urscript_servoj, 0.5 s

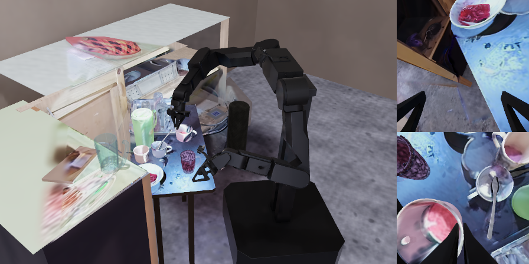R joints -71 31 90 -90 -77 -2 56, 482 -59 148, 18 37 -91, 84 -54 -5, 6. L joints -3 -23 -2 111 4 -15 -54, 411 270 99, 77 -1 -63, -33 -87 -38, 99. Camera 544 1569 1232, -9 -82 -56, -99 11 0
servoj([-1.2366, 0.5487, 1.5775, -1.5647, -1.3416, -0.0320, 0.9700]) # right
rq_move(240) # right
servoj([-0.0543, -0.3962, -0.0383, 1.9374, 0.0686, -0.2635, -0.9417]) # left
rq_move(2) # left

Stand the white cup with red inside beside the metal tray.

servoj([-1.1740, 0.7093, 1.5867, -1.6553, -1.3034, -0.0196, 0.9003]) # right
rq_move(255) # right
